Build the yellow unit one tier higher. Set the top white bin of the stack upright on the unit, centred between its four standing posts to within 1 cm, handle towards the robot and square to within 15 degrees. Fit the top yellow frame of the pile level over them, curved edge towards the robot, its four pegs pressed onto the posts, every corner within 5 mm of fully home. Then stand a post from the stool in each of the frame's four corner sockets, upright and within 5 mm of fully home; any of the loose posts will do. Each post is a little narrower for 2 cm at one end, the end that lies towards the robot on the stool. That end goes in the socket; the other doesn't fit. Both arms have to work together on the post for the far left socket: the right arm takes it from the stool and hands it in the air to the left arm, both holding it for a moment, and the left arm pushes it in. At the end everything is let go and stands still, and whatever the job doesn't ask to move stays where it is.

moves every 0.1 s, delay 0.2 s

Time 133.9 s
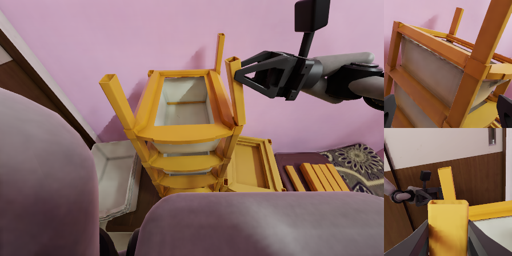C546 R518527311400494496495517598032e610501239 L434560296566486574568471433089e430500211

R499504503
R499503504
R500501505
R500501507501501501490
R503502506502501503490
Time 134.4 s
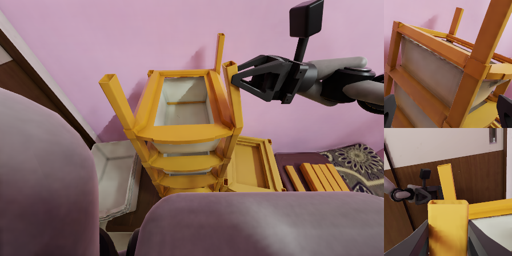C546 R517528311400494495494517598032e611501241 L434560296566486574568471433089e430500211

R505502503502501505490
R506502501502501505490
R506503499502501504490
R506502498502501504490
R506502498502500504490
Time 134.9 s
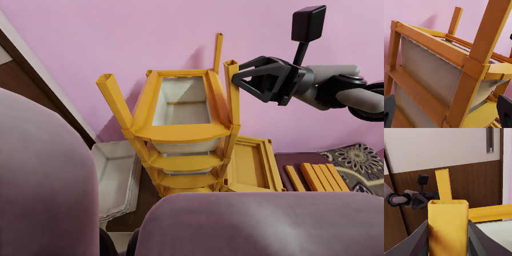C546 R518529313401487497495513599032e611502243 L434560296566486574568471433089e430500211

R507502498502500504490
R506502497502500504490
R507502497502501503490
R505501498
R505501498502500503490
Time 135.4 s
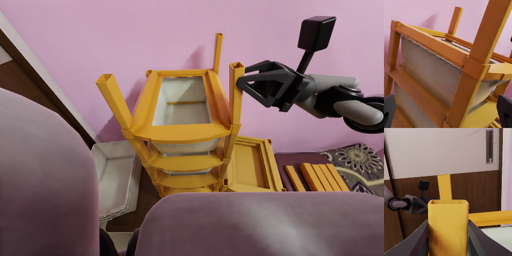C546 R521529311402480497495509600032e612504244 L434560296566486574568471433089e430500211

R505502497503500504490
R505504497502500504490
R505503497502499504490
R506503497502499504490
R506504498502500504490
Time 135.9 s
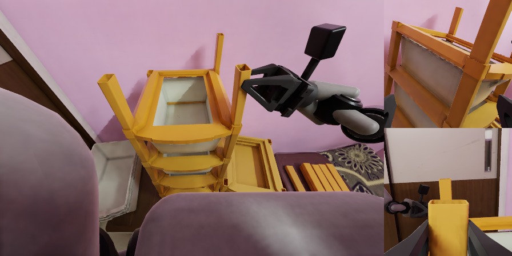C546 R523529310404473497495504600033e612505245 L434560296566486574568471433089e430500211

R505503499501500503490
R504504498501500502490
R504505498502500502490
R504507498502500502490
R503505499
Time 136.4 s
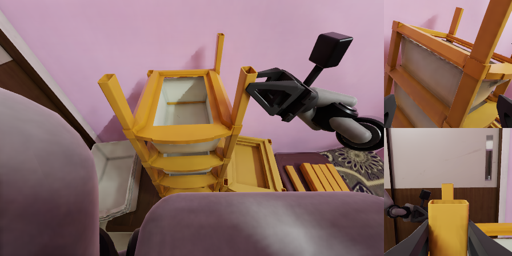C546 R525531309405468496496501600033e613506247 L434560296566486574568471433089e430500211

R501503500
hold
hold
R502501500
R502501500
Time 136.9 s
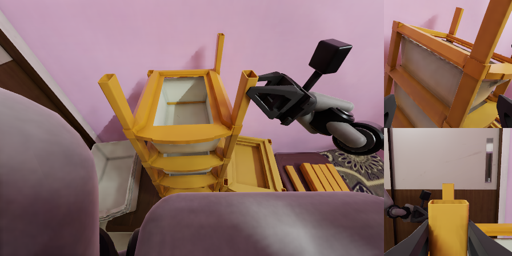C546 R525532309406466496496500600033e613507248 L434560296566486574568471433089e430500211

hold
hold
R501501500500500500521
R500501500500500500521
R500500500500500500516
hold
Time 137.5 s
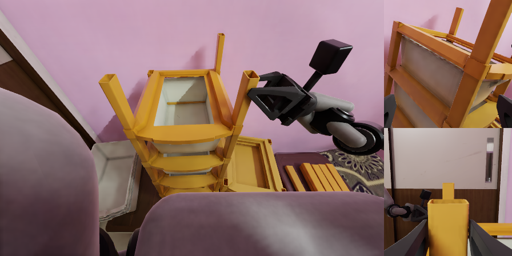C546 R525532309406467496496500600044e613507248 L434560296566486574568471433089e430500211

hold
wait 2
R514502501
R529506503
R539509507
R525505505
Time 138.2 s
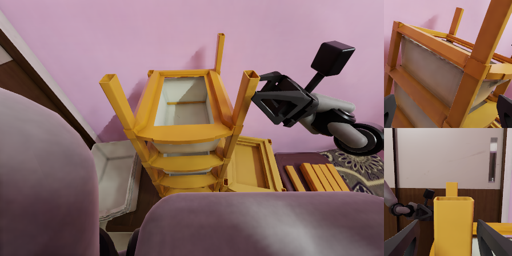C546 R530534308406466494494500600052e613507246 L434560296566486574568471433089e430500211

R521503508494506495500
R526503511490509491500
R534500515490513489500
R534500517489513489500
R532499517489512488500
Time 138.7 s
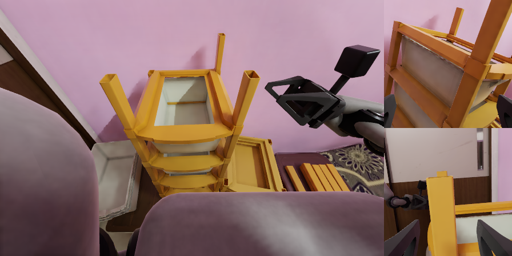C546 R542536312403474505502510600052e613505237 L434560296566486574568471433089e430500211

R532499517490512488500
R533504515490512488500
R533508514489512488500
R533513513489512488500
R532516512490512489500
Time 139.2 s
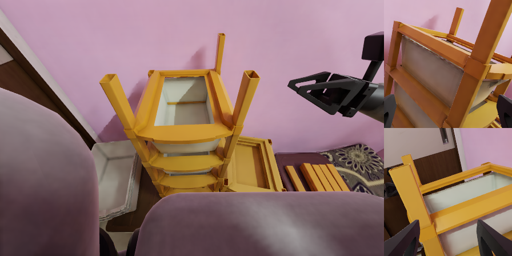C546 R559539320404500529528528592052e609503223 L434560296566486574568471433089e430500211

R520511507494508493500
R519514505494508493500
R523520506491509490500
R520515505493508493500
R519515505494508493500
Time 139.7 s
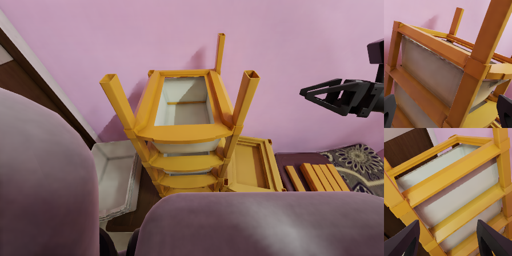C546 R570548324411521541546536581052e608503220 L434560296566486574568471433089e430500211

R521523505491509490500
R518518503493507492500
R516518503494507494500
R520526502492509492500
R519525502492508492500
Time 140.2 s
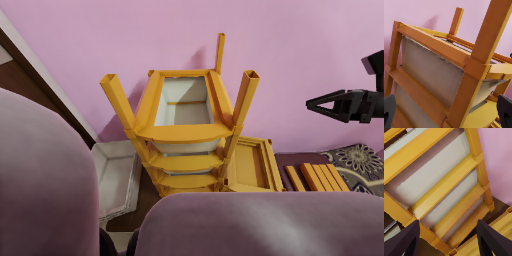C546 R578557326420536548560537571052e608503220 L434560296566486574568471433089e430500211

R517525501493507493500
R518530501492508492500
R518530500491508492500
R517532499491507493500
R518533500492507492500
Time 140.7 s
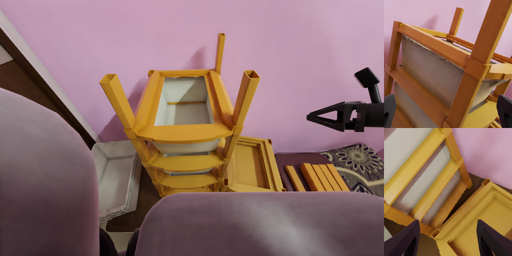C546 R587570327433553553574536557052e609503222 L434560296566486574568471433089e430500211

R517535498491507492500
R517534498491508492500
R518534499491508492500
R517533498491507493500
R517533498491507493500
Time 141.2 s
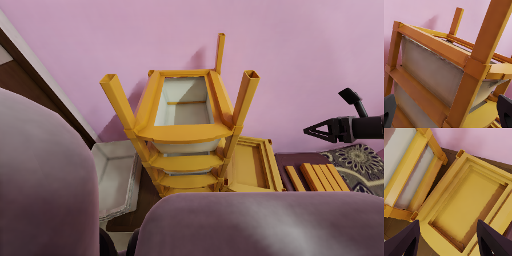C546 R596586327449568553585532542052e611503229 L434560296566486574568471433089e430500211

R517534499491508493500
R516534498491508493500
R516534497491508493500
R517534498491508492500
R517533497492507493500
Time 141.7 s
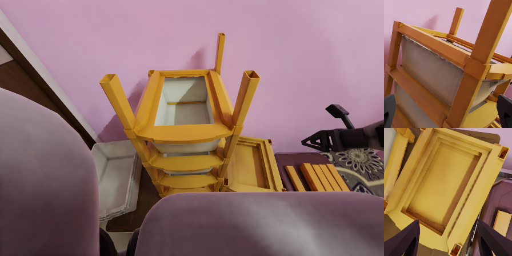C546 R605602327465580548593525526052e613506238 L434560296566486574568471433089e430500211

R516533497491507493500
R517534498491508492500
R515533499491507493500
R514533499492507493500
R516532500492508492500
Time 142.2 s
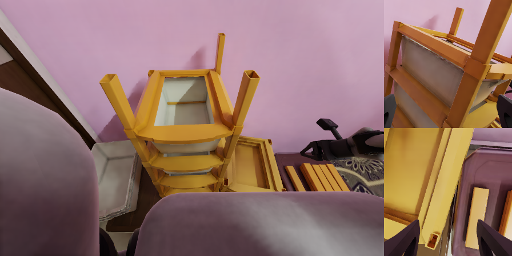C546 R614619325482590539598515511052e615511250 L434560296566486574568471433089e430500211

R514532499492507493500e505521522
R511533499492506494500e504523521
R511537495493506494500
R509538490492506495500
R504521497496503497500
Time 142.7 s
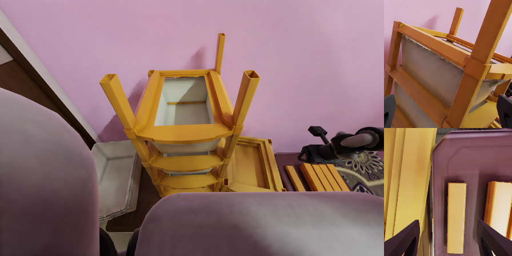C546 R622635327498595530600502498052e616520261 L434560296566486574568471433089e430500211

R501515502
R502515504
R502518500
R499516499
R500512501
